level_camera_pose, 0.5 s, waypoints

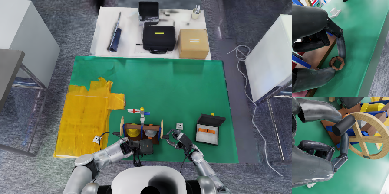R 137 1190 275, -98 20 5, 7 8 99, 20, tips 67 134 62, 40 128 140, 26 99 68, 2 107 71, -20 113 68. L 6 1314 198, 0 100 0, -99 0 11, 19, tips 47 -127 82, 6 -127 145, -8 -97 68, -29 -99 69, -49 -98 67. Camera 1326, 1 91 41, 100 -1 0
R534798319402520505507508599020t500500500i500500500m500500500r500500500l500500500 L501829299500600500401500511019t500500500i500500500m500500500r500500500l500500500

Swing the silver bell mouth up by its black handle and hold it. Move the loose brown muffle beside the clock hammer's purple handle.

R534798319402520505507508599000 L494814299510599500401510509000
